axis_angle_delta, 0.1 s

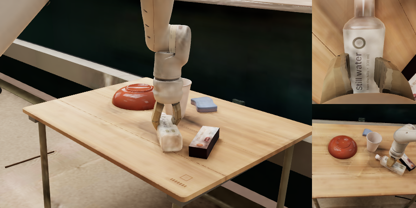R 555 -146 27, 0 0 -100, 80 -60 0, 61. Camera -244 -952 513, 64 69 -34, 73 -68 0

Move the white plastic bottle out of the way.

position: 0.0 0.0 0.0; rotation: -0.01 0.00 -1.00 0.5; gripper: 8.8
